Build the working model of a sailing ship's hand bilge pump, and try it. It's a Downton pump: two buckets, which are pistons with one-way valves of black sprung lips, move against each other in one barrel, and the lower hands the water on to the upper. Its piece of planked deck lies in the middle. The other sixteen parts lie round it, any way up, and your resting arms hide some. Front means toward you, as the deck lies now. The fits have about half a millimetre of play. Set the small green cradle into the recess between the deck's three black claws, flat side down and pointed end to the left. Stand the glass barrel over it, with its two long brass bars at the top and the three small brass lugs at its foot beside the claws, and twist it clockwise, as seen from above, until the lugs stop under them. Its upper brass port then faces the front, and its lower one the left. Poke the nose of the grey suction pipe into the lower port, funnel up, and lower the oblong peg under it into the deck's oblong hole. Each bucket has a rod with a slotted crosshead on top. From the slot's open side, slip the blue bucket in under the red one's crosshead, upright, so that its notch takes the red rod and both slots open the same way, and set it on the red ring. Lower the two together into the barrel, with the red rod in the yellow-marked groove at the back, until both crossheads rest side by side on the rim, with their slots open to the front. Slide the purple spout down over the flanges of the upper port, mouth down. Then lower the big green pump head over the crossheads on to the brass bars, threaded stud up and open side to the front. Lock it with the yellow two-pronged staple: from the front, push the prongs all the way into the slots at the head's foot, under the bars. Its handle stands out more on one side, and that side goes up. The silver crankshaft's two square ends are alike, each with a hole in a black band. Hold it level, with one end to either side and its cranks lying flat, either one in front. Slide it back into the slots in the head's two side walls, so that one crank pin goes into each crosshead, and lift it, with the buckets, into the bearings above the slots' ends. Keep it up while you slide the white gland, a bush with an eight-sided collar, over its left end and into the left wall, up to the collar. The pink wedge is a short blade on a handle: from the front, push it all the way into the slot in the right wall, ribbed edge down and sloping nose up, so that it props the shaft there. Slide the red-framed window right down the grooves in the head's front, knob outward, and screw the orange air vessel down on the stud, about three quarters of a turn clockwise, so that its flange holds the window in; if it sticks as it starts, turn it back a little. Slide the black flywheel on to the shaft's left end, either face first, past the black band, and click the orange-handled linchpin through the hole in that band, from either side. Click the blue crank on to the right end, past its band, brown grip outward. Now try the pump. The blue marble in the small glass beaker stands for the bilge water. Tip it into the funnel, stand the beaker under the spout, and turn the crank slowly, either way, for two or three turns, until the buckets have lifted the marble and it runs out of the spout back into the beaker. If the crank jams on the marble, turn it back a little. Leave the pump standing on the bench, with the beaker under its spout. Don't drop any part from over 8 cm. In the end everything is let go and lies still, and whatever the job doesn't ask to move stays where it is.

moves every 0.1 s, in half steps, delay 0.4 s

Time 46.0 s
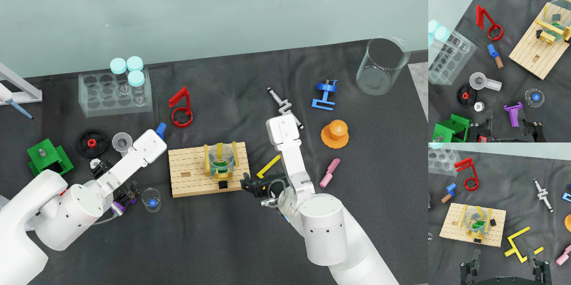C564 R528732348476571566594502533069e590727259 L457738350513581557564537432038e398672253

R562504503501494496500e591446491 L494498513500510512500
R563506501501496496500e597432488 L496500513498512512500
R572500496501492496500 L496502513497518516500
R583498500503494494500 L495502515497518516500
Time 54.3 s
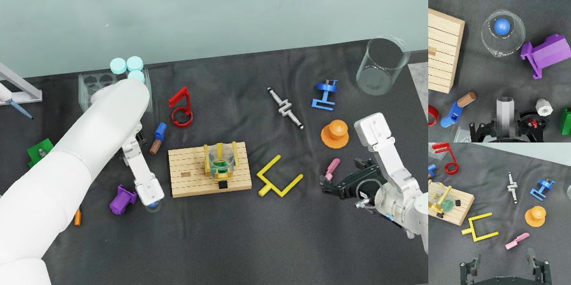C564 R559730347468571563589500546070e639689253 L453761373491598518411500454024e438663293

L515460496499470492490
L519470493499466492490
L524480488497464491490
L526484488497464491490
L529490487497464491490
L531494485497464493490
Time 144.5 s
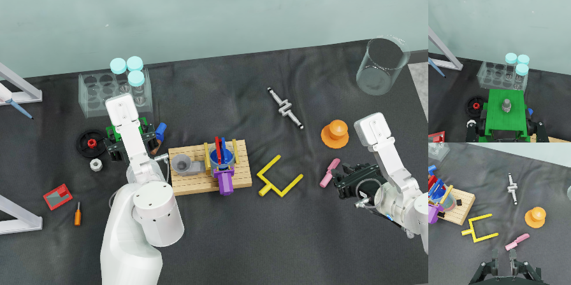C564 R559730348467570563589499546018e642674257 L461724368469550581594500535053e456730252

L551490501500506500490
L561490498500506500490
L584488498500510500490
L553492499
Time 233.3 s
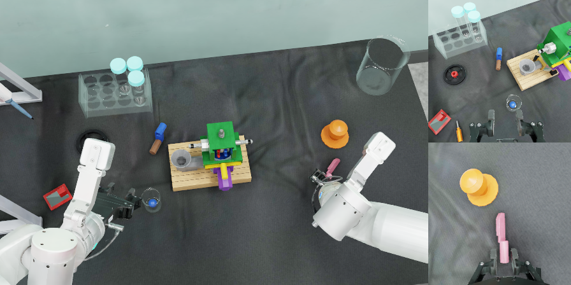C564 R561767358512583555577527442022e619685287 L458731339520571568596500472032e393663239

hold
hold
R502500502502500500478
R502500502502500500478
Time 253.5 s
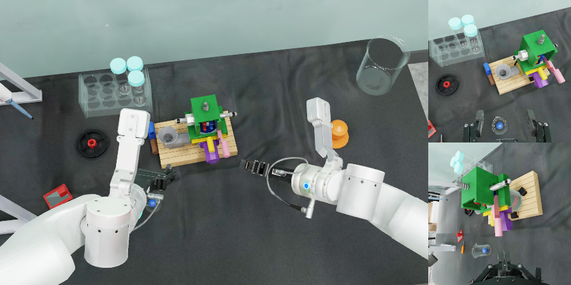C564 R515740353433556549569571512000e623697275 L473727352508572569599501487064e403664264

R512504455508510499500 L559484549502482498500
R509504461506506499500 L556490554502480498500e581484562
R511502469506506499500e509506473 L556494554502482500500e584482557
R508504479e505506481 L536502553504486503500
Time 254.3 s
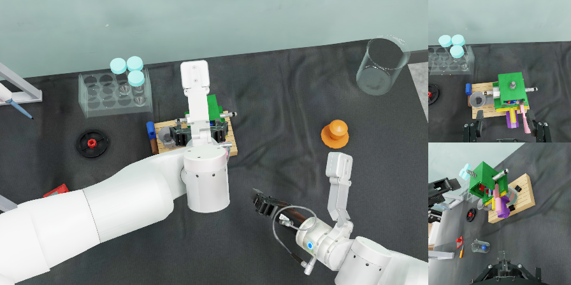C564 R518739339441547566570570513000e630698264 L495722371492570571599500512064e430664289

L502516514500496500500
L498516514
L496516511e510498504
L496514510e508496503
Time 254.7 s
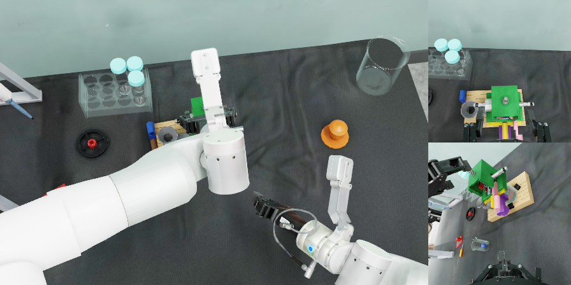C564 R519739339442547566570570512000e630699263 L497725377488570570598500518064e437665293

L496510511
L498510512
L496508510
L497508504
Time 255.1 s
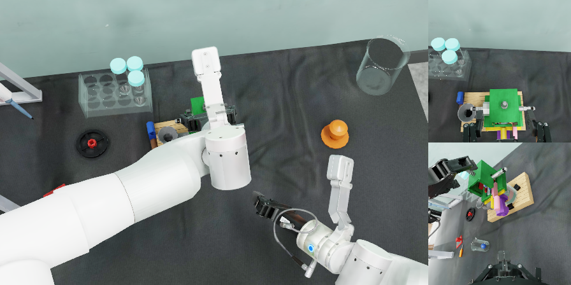C564 R519739339442547566571570512000e630699263 L496728380487570570598500519064e439666294

L498504500
L500504498
L500504500
hold
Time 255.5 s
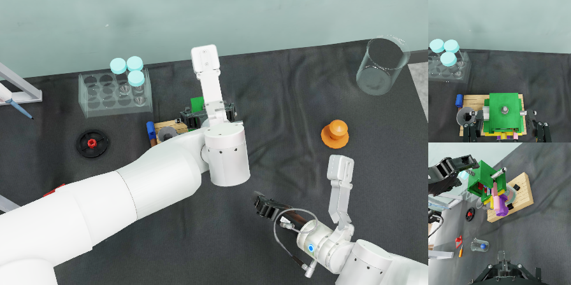C564 R519739339442547566571570512000e630699263 L496728381487570570598499519064e440666294

hold
hold
hold
L498510512
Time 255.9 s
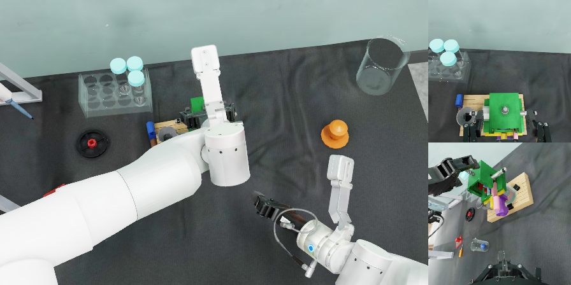C564 R519739339442547566571570512000e630699263 L496729381487570570598500519064e440666294

L497518520498498502500
L495518515
L498514512
L498514512
L496512511
L499508508
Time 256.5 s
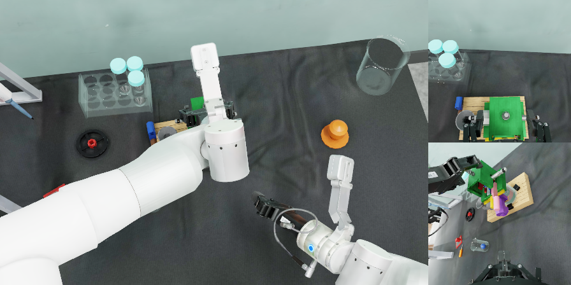C564 R519739339442547566571570512000e630699263 L496731384486570569598500520064e442667294

L499508508
L499510508
L496510510
L496510510
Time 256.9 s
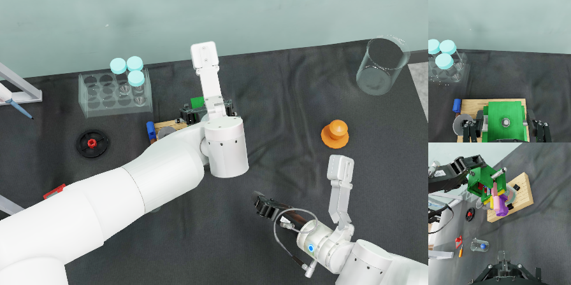C564 R519739339442547566571570512000e630699263 L495733386485571569598500520064e443668295

L499506506e500514498
Le498512498
hold
hold
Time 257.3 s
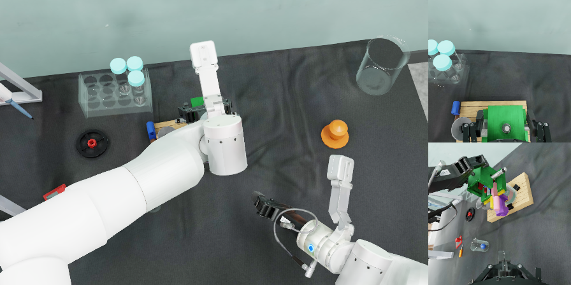C564 R519739339442547566571570512000e630699263 L495735388486571569598500520064e444669295

L500498500500500498460
L500498500500500498460
L500498500500500500460
L500498500500500500460
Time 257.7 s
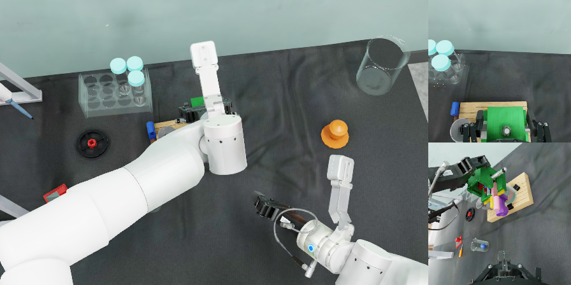C564 R519739339442547566571570512000e630699263 L495736388486571569598501520064e444671295

L500498500500500500460
L500498502500500500460
hold
hold
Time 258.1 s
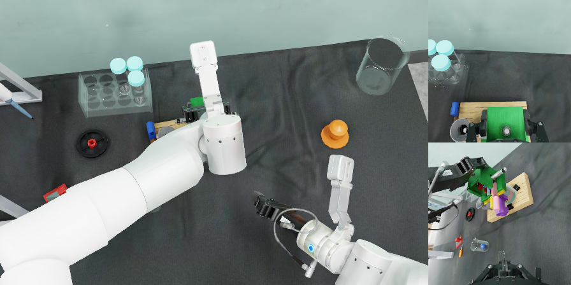C564 R519739339442547566571570512000e630699263 L495736388486571569598500520051e444671295

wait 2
R500500500500500500523 L500496500
R500500500500500500523 L500494500
R500500500500500500518 L504494489
L510494477
L513496470500502500490
L518496468
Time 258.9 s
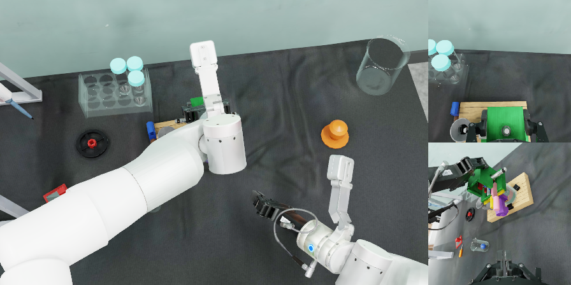C564 R519739339442547566571570512019e630699263 L495736388486571569598500520051e444671295

L520498467500504498490
L520498467
L520498467500504500490
L518498467
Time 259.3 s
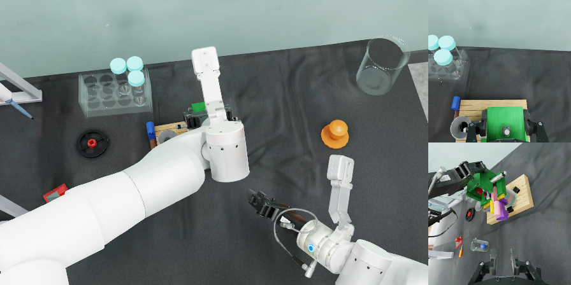C564 R519739339442547566571570512022e630699263 L496735383485571569598501520051e442670294

L518498468500504500490
L517498472
L514498478
L513498482e500482502
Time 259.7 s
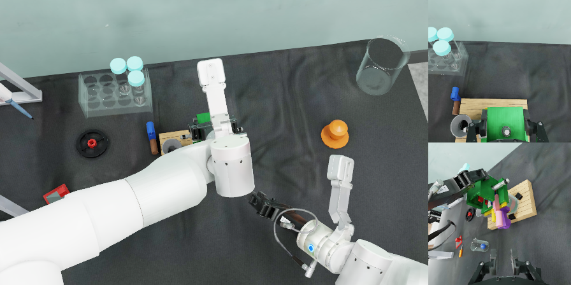C564 R519739339442547566571570512022e630699263 L499735377486571569598501519051e441670294

L511498484502504498490e500480502
L513498484
L513500484
L511500486
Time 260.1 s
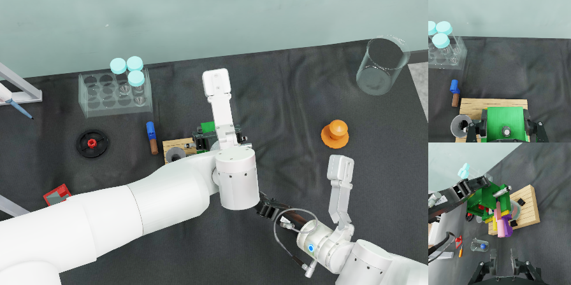C564 R519739339442547566571570512022e630699263 L500735373487571569598500518051e440670294

L510502490
L507504493
L507504495
L507504495
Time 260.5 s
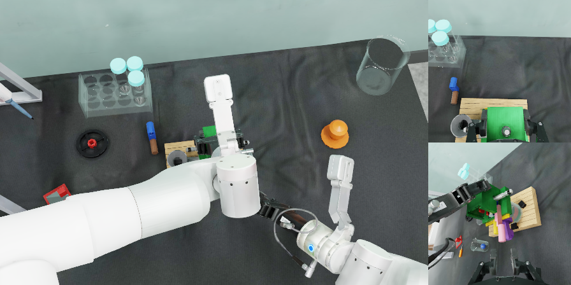C564 R519739339442547566571570512022e630699263 L502735371488570570599500517051e440668294

L507504495
L507504495
L507504495
L505504495e504492503
L505504495e504492503
L505504497
L505504497
L505504497
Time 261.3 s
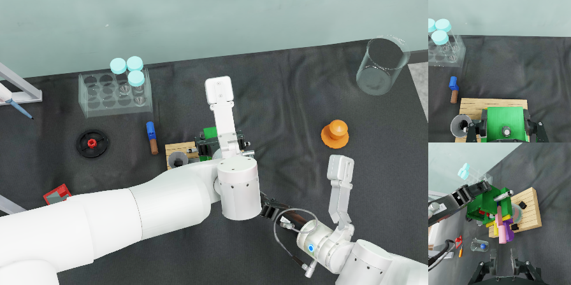C564 R519739339442547566571570512022e630699263 L502735370488570570599500517051e440668294

L505504497
L505504497
L505504497
L505504497498502500514
L505504497498502500509
L505504497498502500507
L496500501
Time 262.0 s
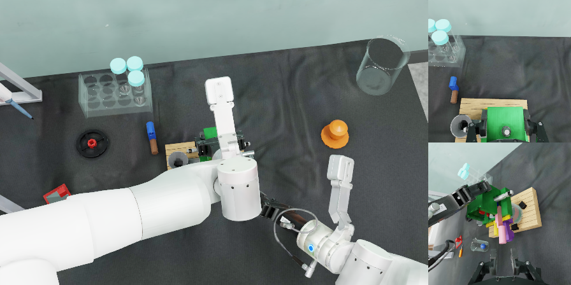C564 R519739339442547566571570512022e630699263 L502735370488570571599500517051e440667294

L496500501
L496500501
L496500501
L496498501
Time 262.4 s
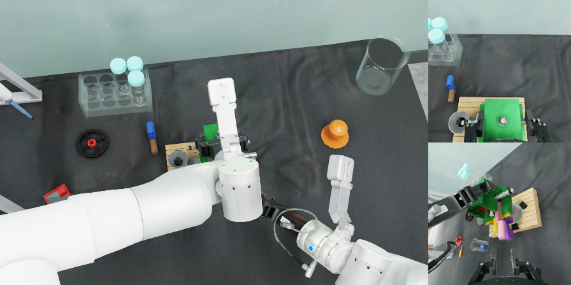C564 R519739339442547566571570512022e630699263 L503736370489571570599500515060e440667294

L498498502
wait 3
R489506516498498502500 L495500507
R480512533496496501500 L494500511
R480502531 L494500509
R481498527 L497500508500502500500
R482502523500496502500 L496500510
R482504521 L494500509500502500500
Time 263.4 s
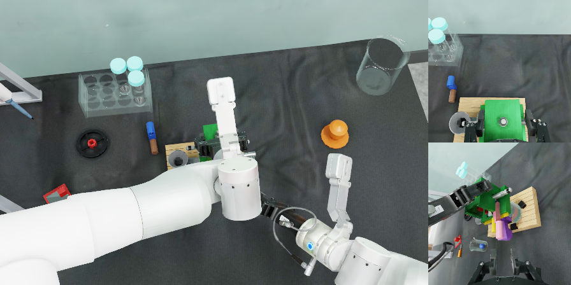C564 R518742342441549565571570512022e629699264 L502736371489571570599500515059e440667294

R486502520 L495500507
R485500514 L495500503
R484502509
R484502509
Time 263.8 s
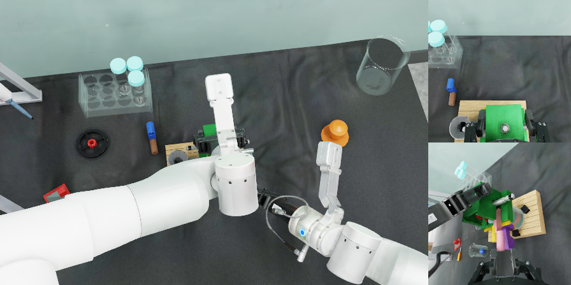C564 R515743346440549564570570512022e625701268 L502736372490571570599500514059e440667294

R484504509
R486502510
R489500506
R491496503
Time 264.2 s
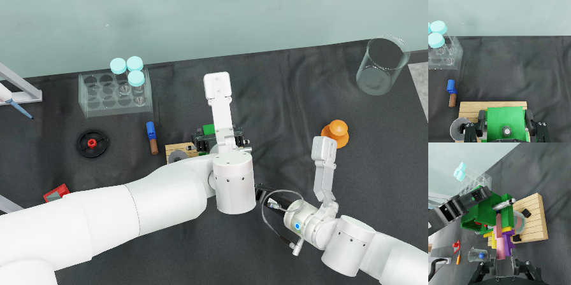C564 R513744349440549564570570512022e623703269 L501736372490571570599500514059e439667294

R494496501
R494496499
R496496499
R496496499
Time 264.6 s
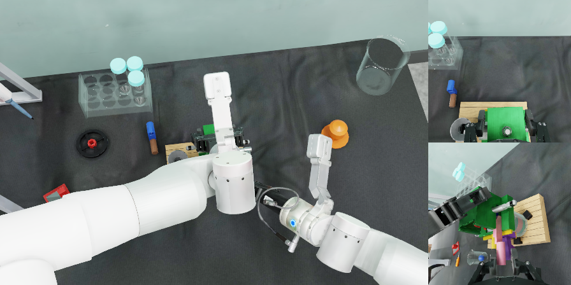C564 R512745350440549564570570512022e622704270 L501736373490571570599500514059e439667294

R496496499
hold
R498500500500500502478 L500500500500500500460
R500500500500500502478 L500500500500500500460
R500502500500500500487 L500500500500500500460
R500502500500500500488 L500500500500500500460
R500502500498500500488 L500500500500500500460
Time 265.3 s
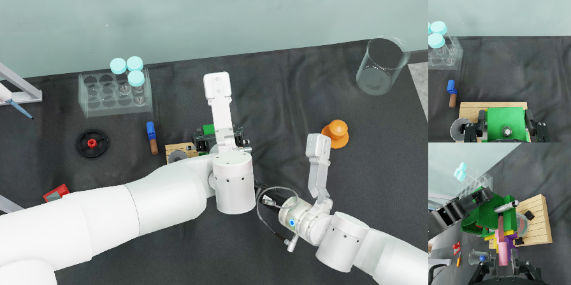C564 R511744350439548563569571513013e621704271 L501736373490571570599500514051e439667294

hold
hold
hold
hold
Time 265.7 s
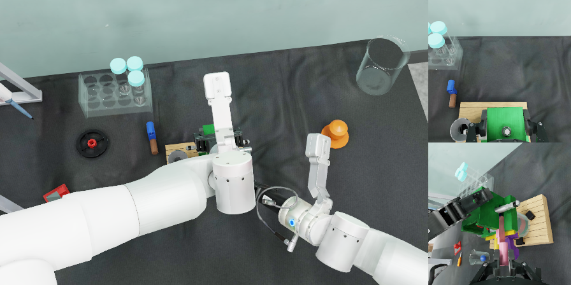C564 R511744350439548563569571513012e621704271 L501736373490571570599500514051e439667294

R501502504
R501500508
R498500512
R498500514
R499500516
R501500518
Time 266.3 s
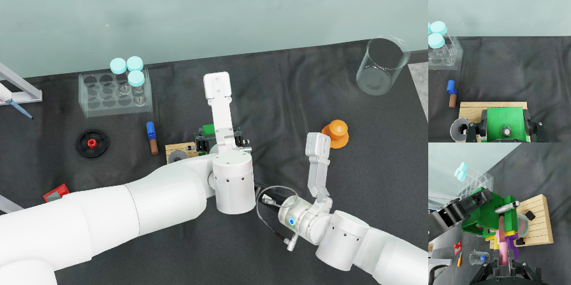C564 R511744351439548563569571513012e621704271 L501736373490571570599500514051e439667294

R503498519 L504500499
R503498519 L507500497
R505498521 L509500495
R506498521 L509500493
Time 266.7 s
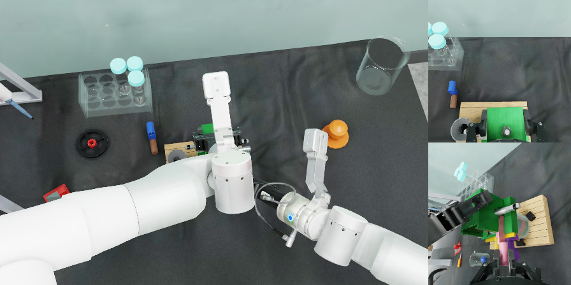C564 R510744352439549562569571513012e620704272 L500736373490570570599500514051e439667294

R509498520 L511500494
R509498518 L514500492
R509498516 L514500492
R509498516 L514500492
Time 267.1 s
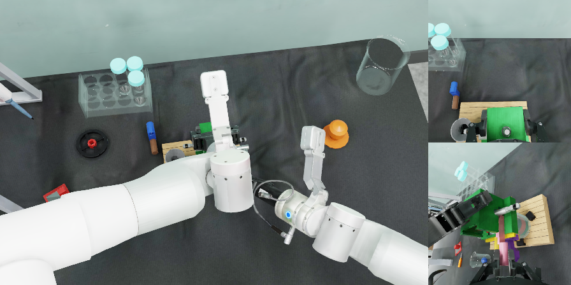C564 R509744353438549561569571513012e619704273 L499736374489570570599501515051e439667294

R509498516 L514500492
R509498516 L514500492
R509498516 L514500492
R509498516 L514500492
R510498514 L514500492
R510498514 L514500492
R509498516 L514500492
R509498516 L514500492
R510498514 L514500492
R510498510 L514500492
R511498506 L514500492
R512498500 L514500492
R513498498 L513502494
R511498494 L511502496
R510498491 L507500497
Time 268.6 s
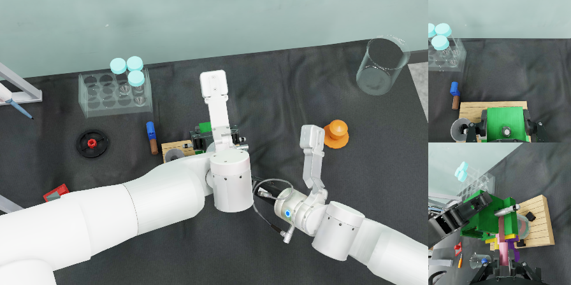C564 R509744353438549562569571513012e619704273 L499736374489570570599501515051e439667294

R507498495 L504500499
hold
hold
hold
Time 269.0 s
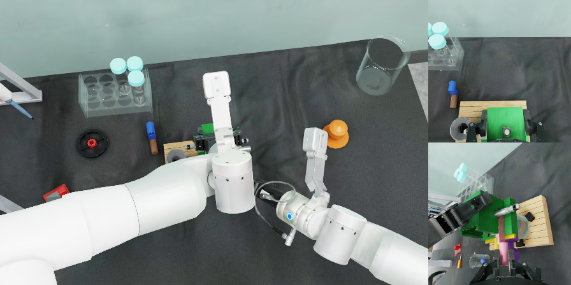C564 R511744352439549563569571512013e620704272 L501736373490571570599500514051e439667294

L498500502500500500514
L498500502500500500511
L498500502500500500510
L496502501
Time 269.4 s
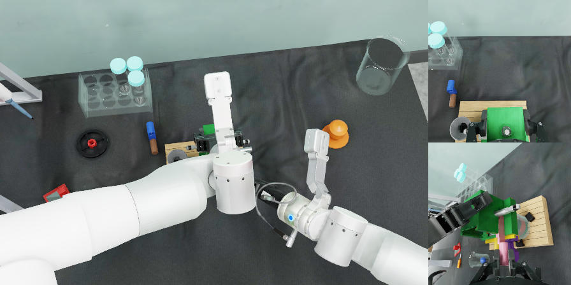C564 R511744352439549563570571512013e621704272 L501736373490571570599500514051e439667294

L496500501
L496500499
hold
L500486486
